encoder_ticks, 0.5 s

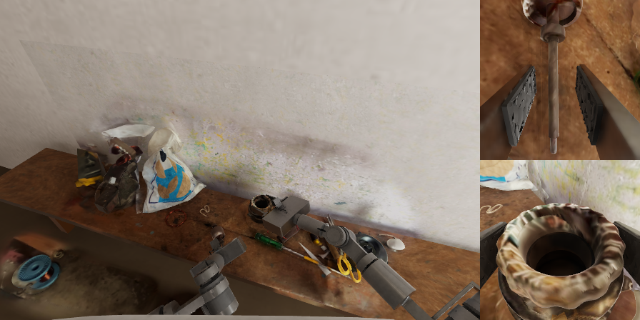R joints 131 -76 -135 -58 78 22 -45, 645 -84 76, 68 64 -37, 68 -73 -1, 79. L joints -88 -106 153 -92 38 83 -90, 467 52 29, 60 -8 -80, 40 -84 38, 31. Torso joints 29. Base. Camera 59 0 809, 76 0 -65, 1 -100 0
3536,1179,516,1386,2937,2303,1533,79,1041,841,3783,999,2483,2989,1020,31,29,0,0,2048

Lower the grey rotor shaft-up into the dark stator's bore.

3534,1179,520,1383,2923,2308,1545,39,1042,842,3782,1001,2482,2984,1015,0,29,0,0,2048
